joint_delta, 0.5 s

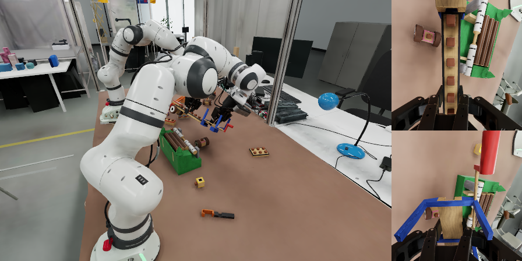R joints 33 37 -5 -78 27 87 98, 465 -132 194, -58 16 -80, -80 -30 52, 42. L joints -27 32 -18 -90 -18 102 32, 387 53 186, -52 -16 -84, -77 -33 54, 32. Camera 53 -936 716, 30 79 -53, 93 -36 0

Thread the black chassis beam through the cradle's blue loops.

R500499498499492498500462 L502498500501502489503468
